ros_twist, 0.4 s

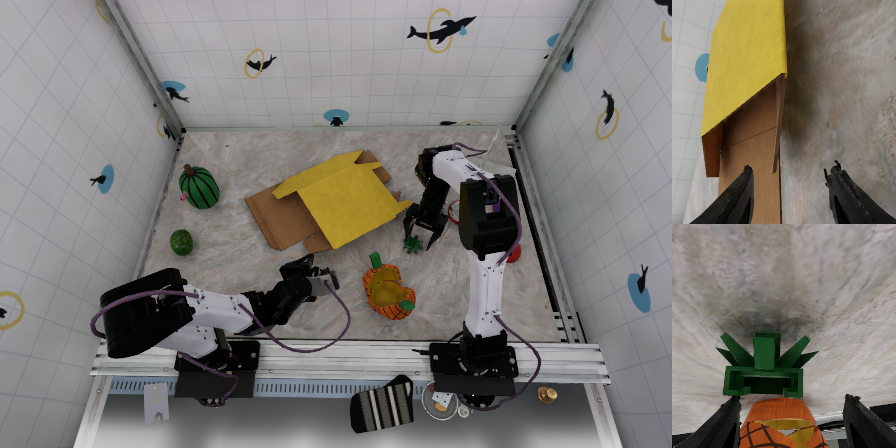R 298 -199 50, -47 20 -86, -46 -89 5, 55. L 222 84 70, 83 -33 -44, -53 -28 -80, 39. Camera -165 -14 946, 50 4 -87, 2 -100 -3

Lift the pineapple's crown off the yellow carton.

right_twist: {linear: {x: -0.014, y: 0.002, z: -0.006}, angular: {x: 0.00, y: 0.03, z: 0.00}}
right_gripper: {position: 0.051}
left_twist: {linear: {x: 0.000, y: 0.000, z: 0.000}, angular: {x: 0.00, y: 0.00, z: 0.00}}
left_gripper: {position: 0.038}
